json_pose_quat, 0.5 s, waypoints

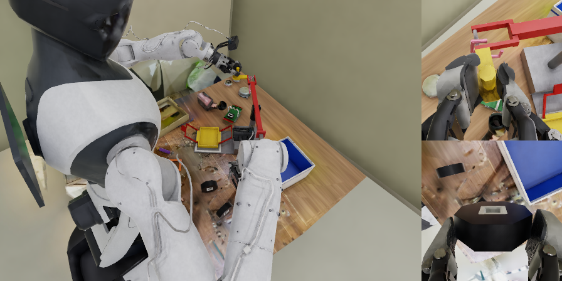R 290 -273 272, 21 31 -93, 81 -58 -1, 79. L 611 129 287, 58 -67 -46, -75 -66 2, 16. Camera -6 -477 919, 35 47 -81, 80 -60 0
{"right": {"position": [0.290, -0.273, 0.272], "rotation": [0.091, -0.874, -0.448, -0.165], "gripper": 0.079}, "left": {"position": [0.611, 0.129, 0.287], "rotation": [0.219, 0.782, -0.346, 0.471], "gripper": 0.016}}

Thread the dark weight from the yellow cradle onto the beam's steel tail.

{"right": {"position": [0.320, -0.303, 0.279], "rotation": [0.080, -0.888, -0.418, -0.173], "gripper": 0.038}, "left": {"position": [0.620, 0.130, 0.281], "rotation": [0.224, 0.788, -0.335, 0.466], "gripper": 0.011}}
